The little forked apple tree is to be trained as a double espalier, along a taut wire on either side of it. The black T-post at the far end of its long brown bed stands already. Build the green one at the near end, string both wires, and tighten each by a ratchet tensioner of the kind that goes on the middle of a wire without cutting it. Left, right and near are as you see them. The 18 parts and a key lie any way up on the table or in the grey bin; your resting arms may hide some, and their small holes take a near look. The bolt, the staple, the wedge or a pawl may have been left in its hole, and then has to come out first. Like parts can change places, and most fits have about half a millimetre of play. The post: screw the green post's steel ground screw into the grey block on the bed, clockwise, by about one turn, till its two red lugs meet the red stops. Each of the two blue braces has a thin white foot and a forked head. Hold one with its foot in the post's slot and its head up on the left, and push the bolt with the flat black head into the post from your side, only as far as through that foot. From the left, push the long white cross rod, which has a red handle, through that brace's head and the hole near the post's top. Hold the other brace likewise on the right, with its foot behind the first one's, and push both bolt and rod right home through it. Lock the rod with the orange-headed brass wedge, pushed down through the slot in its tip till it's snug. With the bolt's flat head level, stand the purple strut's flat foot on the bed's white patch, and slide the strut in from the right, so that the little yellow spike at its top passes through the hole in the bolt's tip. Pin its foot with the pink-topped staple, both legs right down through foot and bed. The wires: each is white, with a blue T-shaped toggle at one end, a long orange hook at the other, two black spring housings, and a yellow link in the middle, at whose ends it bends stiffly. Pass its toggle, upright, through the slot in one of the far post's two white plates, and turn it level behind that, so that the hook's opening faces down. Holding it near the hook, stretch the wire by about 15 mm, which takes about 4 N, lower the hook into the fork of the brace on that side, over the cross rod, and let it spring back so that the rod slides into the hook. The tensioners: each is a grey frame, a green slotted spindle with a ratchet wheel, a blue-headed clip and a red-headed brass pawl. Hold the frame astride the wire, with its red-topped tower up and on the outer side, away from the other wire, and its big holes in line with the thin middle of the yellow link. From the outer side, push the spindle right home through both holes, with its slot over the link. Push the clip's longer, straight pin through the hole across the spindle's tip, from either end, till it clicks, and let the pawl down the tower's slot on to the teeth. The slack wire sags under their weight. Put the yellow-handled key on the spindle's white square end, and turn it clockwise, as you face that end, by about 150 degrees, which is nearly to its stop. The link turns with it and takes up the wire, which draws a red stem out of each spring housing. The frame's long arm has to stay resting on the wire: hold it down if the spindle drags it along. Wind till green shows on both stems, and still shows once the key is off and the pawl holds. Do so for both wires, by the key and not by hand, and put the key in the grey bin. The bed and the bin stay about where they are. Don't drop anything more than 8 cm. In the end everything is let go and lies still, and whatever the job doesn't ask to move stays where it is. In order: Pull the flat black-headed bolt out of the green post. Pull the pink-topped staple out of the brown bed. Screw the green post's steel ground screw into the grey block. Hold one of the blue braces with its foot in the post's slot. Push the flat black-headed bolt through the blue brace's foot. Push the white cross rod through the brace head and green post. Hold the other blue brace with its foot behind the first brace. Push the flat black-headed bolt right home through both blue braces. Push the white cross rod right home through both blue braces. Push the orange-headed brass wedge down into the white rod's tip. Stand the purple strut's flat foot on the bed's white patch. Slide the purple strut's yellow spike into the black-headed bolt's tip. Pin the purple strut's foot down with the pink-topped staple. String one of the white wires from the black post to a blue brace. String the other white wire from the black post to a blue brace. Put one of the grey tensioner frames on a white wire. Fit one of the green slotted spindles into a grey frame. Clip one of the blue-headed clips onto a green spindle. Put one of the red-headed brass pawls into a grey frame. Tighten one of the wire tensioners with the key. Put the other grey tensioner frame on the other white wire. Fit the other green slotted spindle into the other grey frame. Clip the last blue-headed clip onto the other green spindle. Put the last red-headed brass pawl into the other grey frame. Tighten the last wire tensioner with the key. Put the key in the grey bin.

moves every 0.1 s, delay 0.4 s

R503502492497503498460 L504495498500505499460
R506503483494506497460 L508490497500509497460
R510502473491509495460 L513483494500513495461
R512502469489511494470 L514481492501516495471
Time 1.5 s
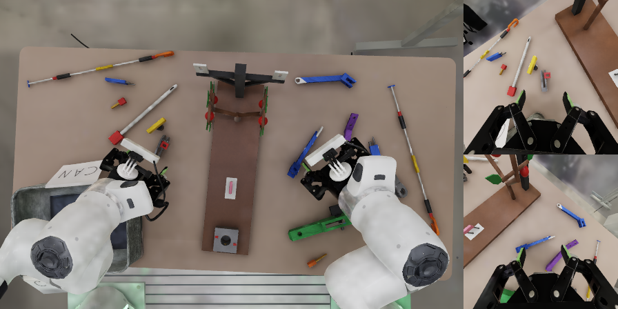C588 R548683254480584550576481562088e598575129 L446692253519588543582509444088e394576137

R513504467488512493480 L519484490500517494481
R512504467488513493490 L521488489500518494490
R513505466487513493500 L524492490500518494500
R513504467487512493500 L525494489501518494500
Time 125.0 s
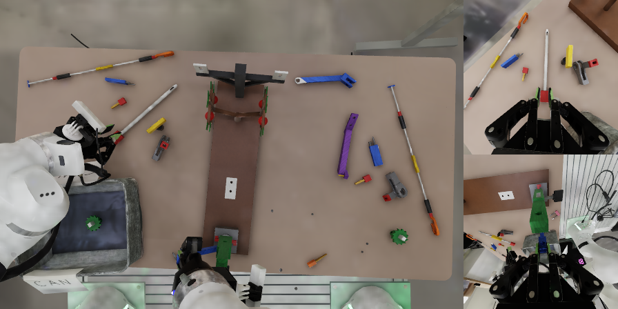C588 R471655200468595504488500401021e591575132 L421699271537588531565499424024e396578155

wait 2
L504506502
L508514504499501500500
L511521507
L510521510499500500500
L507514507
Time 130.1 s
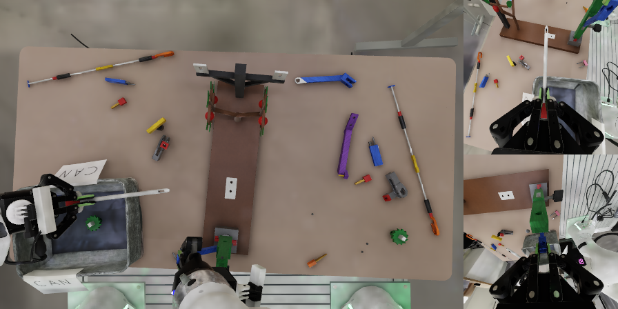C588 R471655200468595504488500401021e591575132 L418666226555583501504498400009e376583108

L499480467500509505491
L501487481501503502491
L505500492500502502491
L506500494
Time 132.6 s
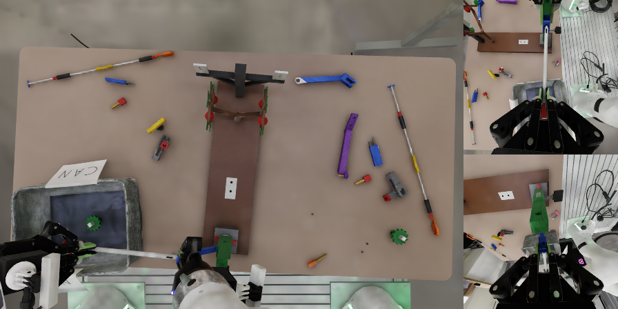C588 R471655200468595504488500401021e591575132 L425656207550586493488499401009e373592093

hold
hold
L508500500
L517500499
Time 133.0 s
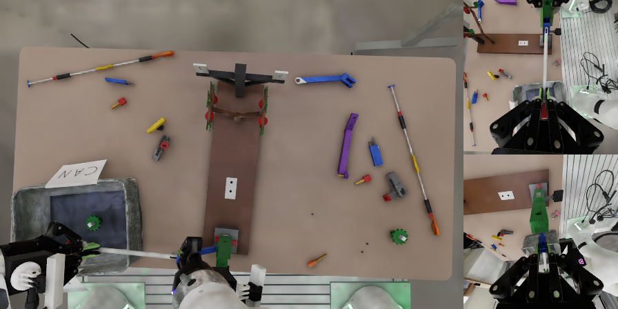C588 R471655200468595504488500401021e591575132 L426656207550587493488498401009e373592093

L523500499
L523500499
L521500499
L519500499
L513500500
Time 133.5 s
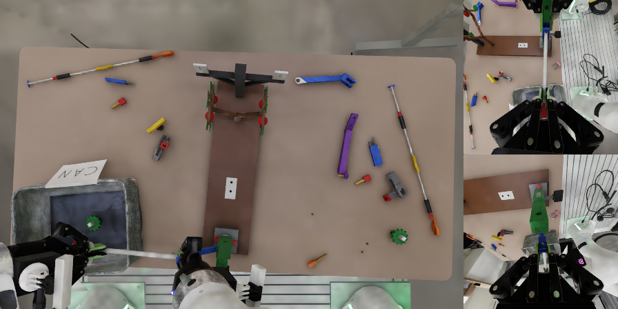C588 R471655200468595504488500401021e591575132 L432656206550587493488498401009e373592093

L509500501
L508500501
L507500500
L505500500
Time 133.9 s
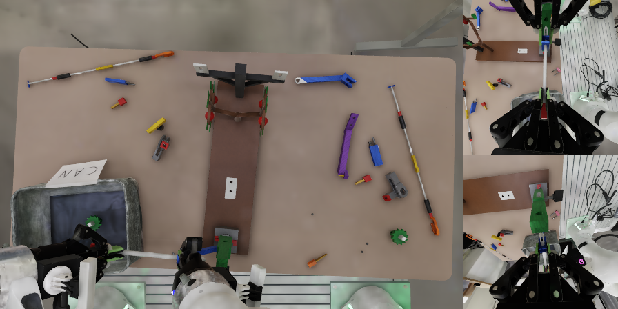C588 R471655200468595504488500401021e591575132 L440656205550587493488498401009e372591095

L504500501
L505500501
L506500501
L505500501
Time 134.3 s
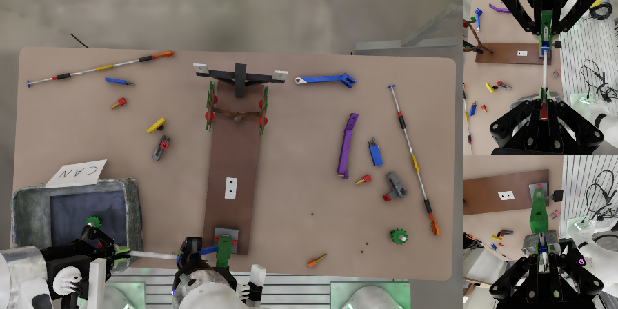C588 R471655200468595504488500401021e591575132 L442656205550587493488498401009e372591095

L504500500
L505500500
L506500500
L504500501
